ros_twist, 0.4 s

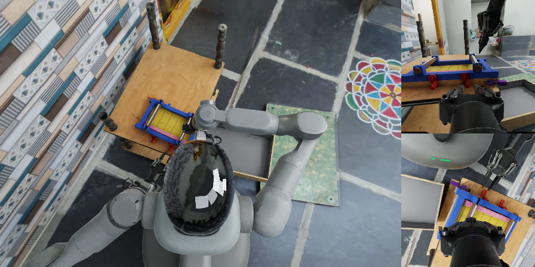R 369 88 464, 12 31 -94, -13 95 30, 0. L 282 169 387, 91 -31 -26, -33 -94 -4, 25. Camera -41 0 1533, 36 2 -93, 9 -100 2

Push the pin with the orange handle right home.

right_twist: {linear: {x: 0.078, y: 0.113, z: -0.023}, angular: {x: 0.01, y: 0.60, z: -0.31}}
right_gripper: {position: 0.000}
left_twist: {linear: {x: -0.020, y: 0.105, z: 0.033}, angular: {x: 0.30, y: -0.12, z: -0.43}}
left_gripper: {position: 0.026}
